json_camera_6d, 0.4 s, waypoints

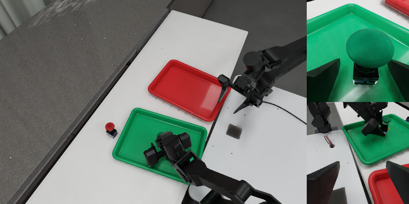R 291 15 873, -59 80 10, -71 -58 40, 69. L 31 161 910, -36 -27 89, 90 -37 25, 71. Camera 874, 0 -56 -83
{"right": {"position": [0.291, 0.015, 0.873], "rotation": [-0.374, -0.166, -0.913, -0.713, -0.578, 0.397], "gripper": 0.069}, "left": {"position": [0.031, 0.161, 0.910], "rotation": [-0.260, -0.889, -0.378, 0.896, -0.368, 0.247], "gripper": 0.071}}

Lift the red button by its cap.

{"right": {"position": [0.291, 0.015, 0.873], "rotation": [-0.375, -0.165, -0.912, -0.713, -0.578, 0.398], "gripper": 0.070}, "left": {"position": [0.029, 0.105, 0.797], "rotation": [-0.251, -0.853, -0.457, 0.863, -0.411, 0.293], "gripper": 0.071}}
